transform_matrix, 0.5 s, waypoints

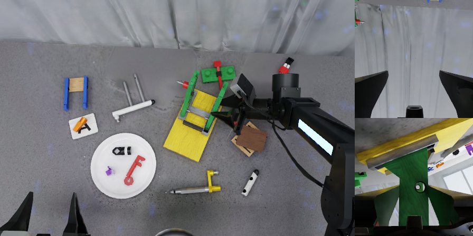R 480 -119 85, 21 86 -46, -83 40 38, 45. L 245 241 250, 99 -4 -11, 4 100 -4, 83. Camera 235 0 768, 31 -1 -95, -2 -100 0
right matrix: -0.511 -0.833 0.211 0.480 -0.303 0.404 0.863 -0.119 -0.804 0.377 -0.459 0.085; gripper: 0.045
left matrix: -0.111 0.039 0.993 0.245 -0.037 0.998 -0.044 0.241 -0.993 -0.042 -0.110 0.250; gripper: 0.083

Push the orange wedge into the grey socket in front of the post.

right matrix: -0.509 -0.834 0.212 0.482 -0.312 0.408 0.858 -0.120 -0.802 0.370 -0.468 0.085; gripper: 0.063
left matrix: -0.111 0.039 0.993 0.245 -0.037 0.998 -0.043 0.241 -0.993 -0.042 -0.110 0.250
